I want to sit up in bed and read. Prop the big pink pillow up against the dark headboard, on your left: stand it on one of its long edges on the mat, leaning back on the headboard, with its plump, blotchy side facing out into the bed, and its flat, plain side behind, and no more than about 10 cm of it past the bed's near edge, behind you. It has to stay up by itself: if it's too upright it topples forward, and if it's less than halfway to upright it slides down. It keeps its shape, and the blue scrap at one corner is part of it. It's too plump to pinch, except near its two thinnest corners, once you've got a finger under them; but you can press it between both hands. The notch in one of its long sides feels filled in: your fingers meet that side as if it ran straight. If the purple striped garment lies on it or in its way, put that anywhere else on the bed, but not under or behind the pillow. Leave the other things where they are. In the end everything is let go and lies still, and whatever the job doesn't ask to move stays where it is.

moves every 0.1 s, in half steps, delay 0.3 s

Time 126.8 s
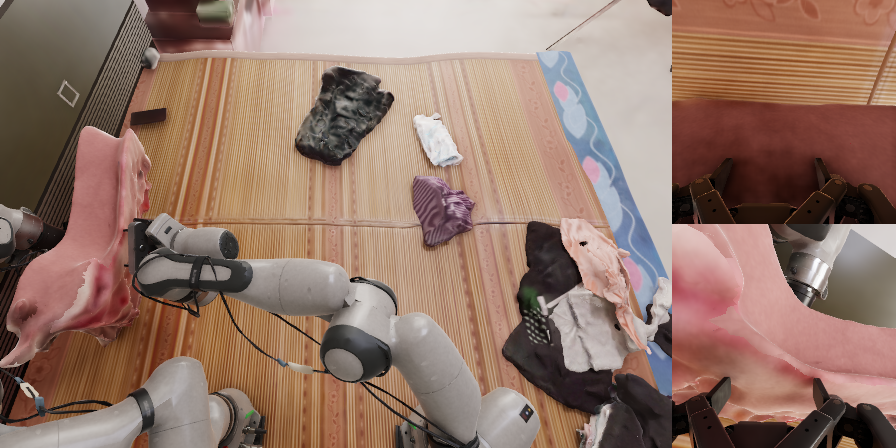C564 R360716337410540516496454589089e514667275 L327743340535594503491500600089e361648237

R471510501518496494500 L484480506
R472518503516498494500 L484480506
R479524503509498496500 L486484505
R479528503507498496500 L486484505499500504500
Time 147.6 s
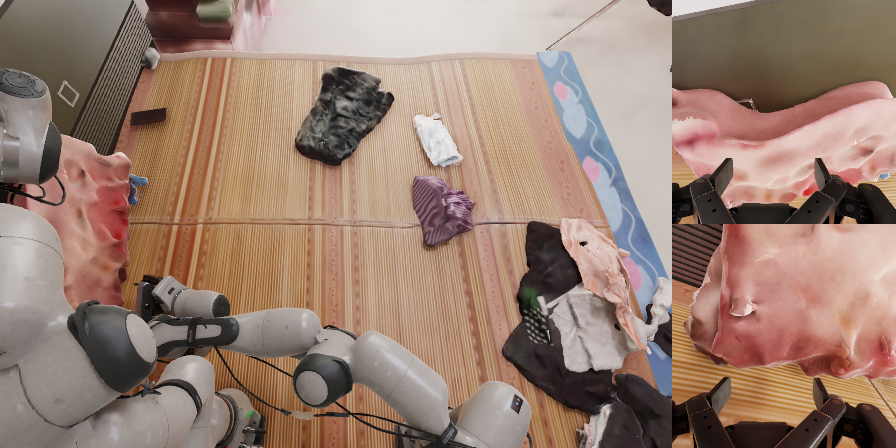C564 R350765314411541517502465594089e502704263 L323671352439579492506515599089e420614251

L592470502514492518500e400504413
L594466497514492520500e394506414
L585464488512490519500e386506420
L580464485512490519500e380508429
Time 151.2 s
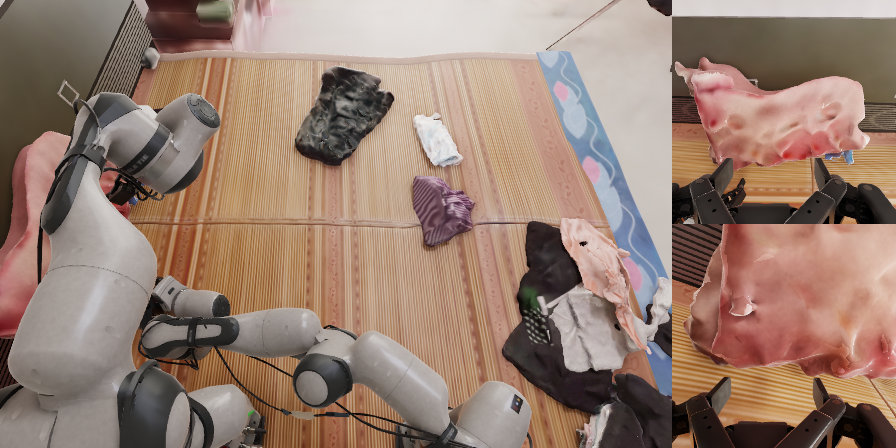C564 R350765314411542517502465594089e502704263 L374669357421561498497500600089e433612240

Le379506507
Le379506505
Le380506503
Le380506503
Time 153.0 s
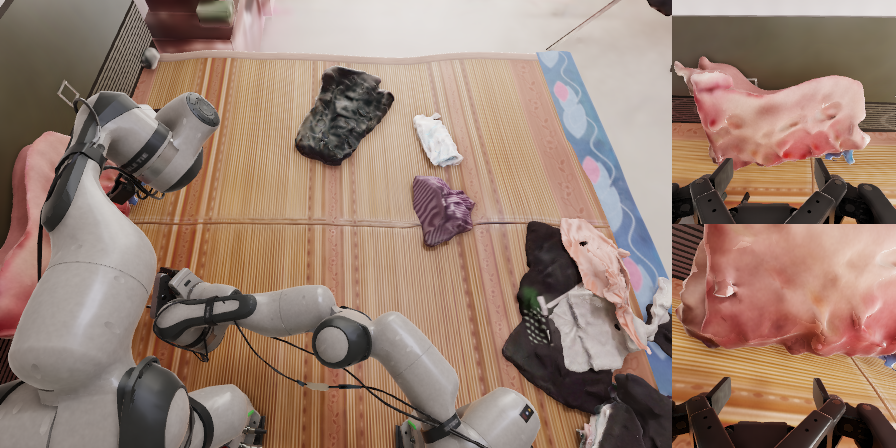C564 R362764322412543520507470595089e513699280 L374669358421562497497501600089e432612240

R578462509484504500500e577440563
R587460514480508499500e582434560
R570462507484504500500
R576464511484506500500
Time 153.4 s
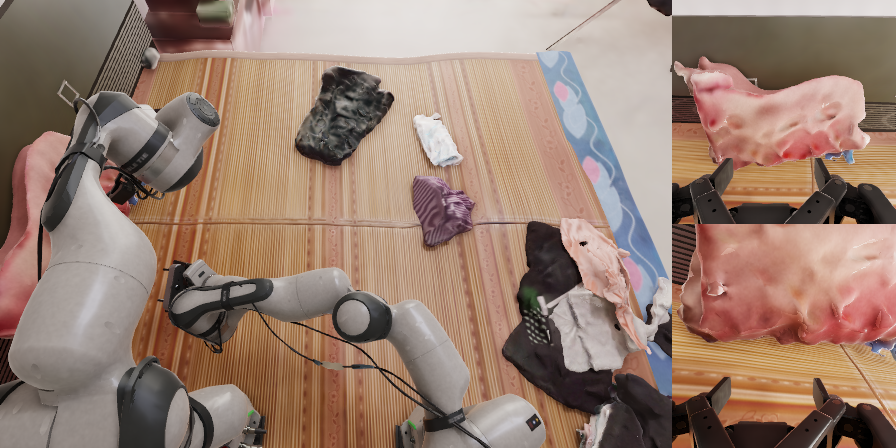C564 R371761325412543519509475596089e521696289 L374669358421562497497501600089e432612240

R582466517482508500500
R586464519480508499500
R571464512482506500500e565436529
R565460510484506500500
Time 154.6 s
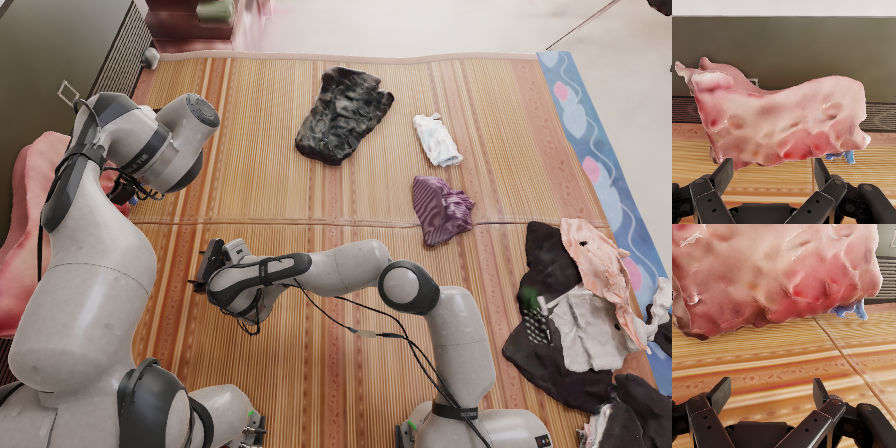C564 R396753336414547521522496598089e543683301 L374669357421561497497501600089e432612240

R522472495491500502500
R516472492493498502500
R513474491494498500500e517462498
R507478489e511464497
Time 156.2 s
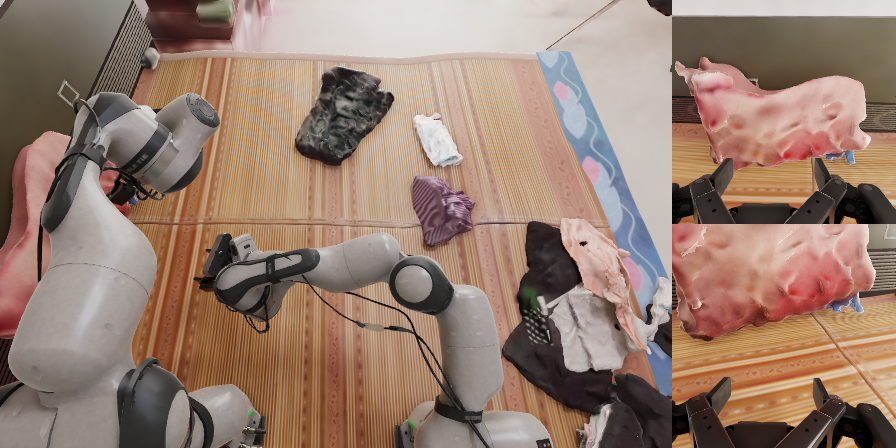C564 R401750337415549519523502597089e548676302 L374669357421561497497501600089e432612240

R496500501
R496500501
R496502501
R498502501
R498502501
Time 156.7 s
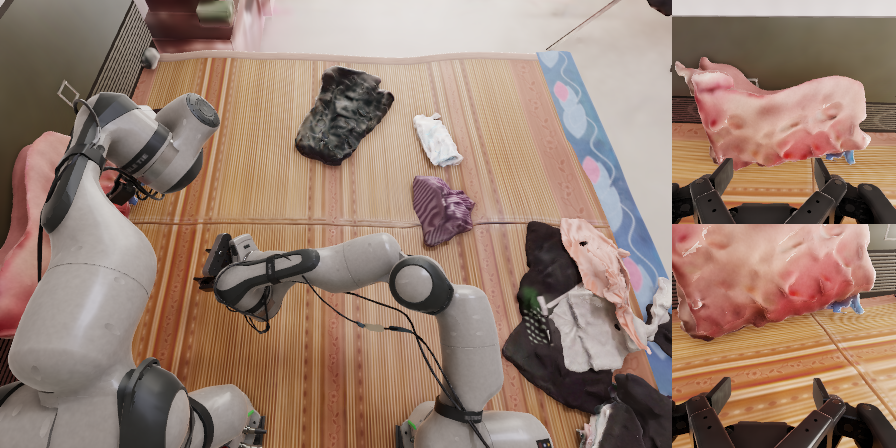C564 R401749336415549519523501597089e548676302 L374669357421561497497501600089e432612240

hold
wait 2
R497498503
R497498503
R497496503
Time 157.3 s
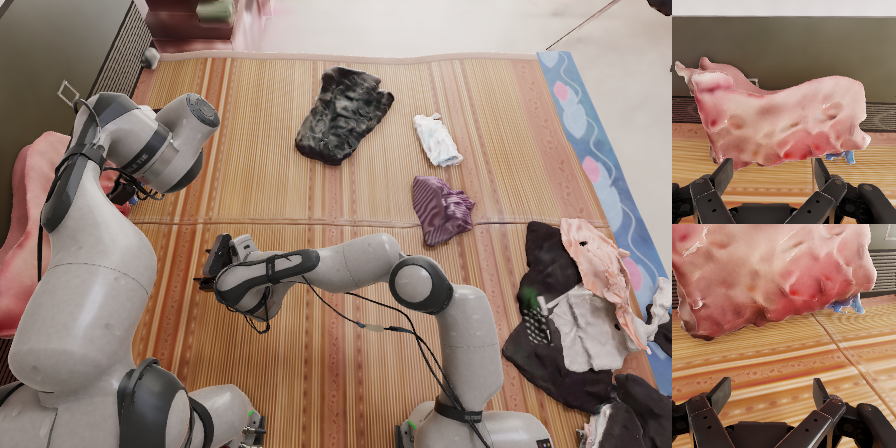C564 R401750336415549519522501597089e548676302 L374669357421561497497501600089e432612240

R498498501
R498498501
hold
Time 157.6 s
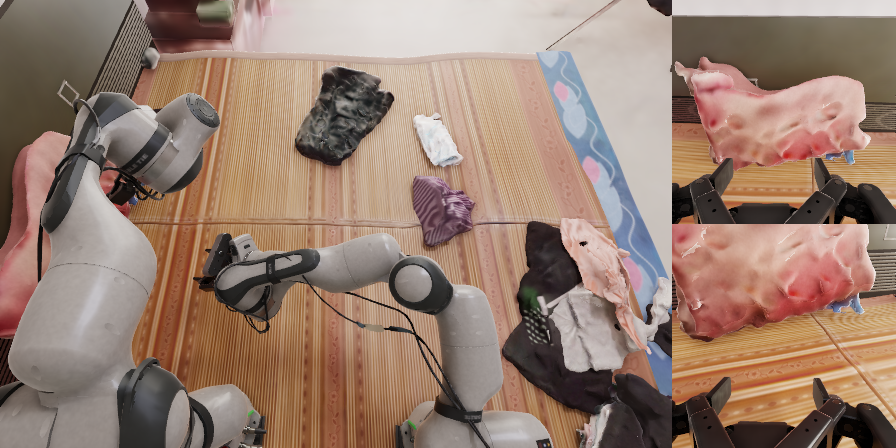C564 R401750337415548519523502597089e548677302 L374669357421561497497501600089e432612240

done
